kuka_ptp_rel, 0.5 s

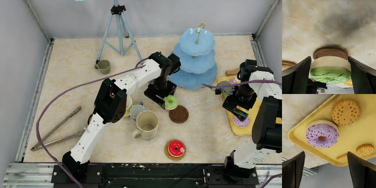R joints -10 91 62 -60 2 -66, 249 -389 75, -1 -4 -100, 83 -56 1, 73. L joints -45 143 132 -80 5 -97, 312 -68 50, -8 -6 -100, 79 -61 -3, 64. Camera -172 9 979, 49 4 -87, 1 -100 -4

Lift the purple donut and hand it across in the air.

R: PTP_REL {A1 -0.01, A2 -0.41, A3 -0.49, A4 0.49, A5 0.00, A6 -0.10}
R: GRIP(72.6)
L: PTP_REL {A1 -0.10, A2 -0.29, A3 -0.79, A4 0.49, A5 0.00, A6 -0.10}
L: GRIP(61.5)
